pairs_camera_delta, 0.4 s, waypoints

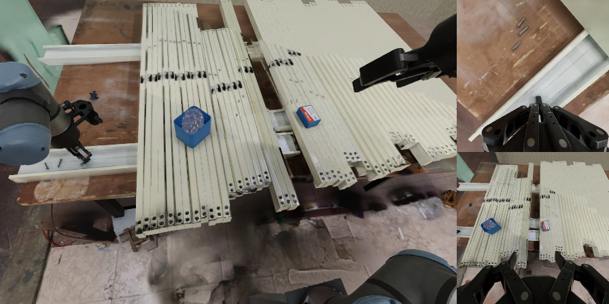R 263 -120 391, -17 8 98, 97 -14 18, 87. L -442 21 674, -10 52 85, 81 54 -23, 3. Camera 657, 10 -53 -84

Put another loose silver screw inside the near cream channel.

L: position x=-2 y=+1 z=+2 rotation rx=-0.4 ry=+0.0 rz=-0.5 grip=+17
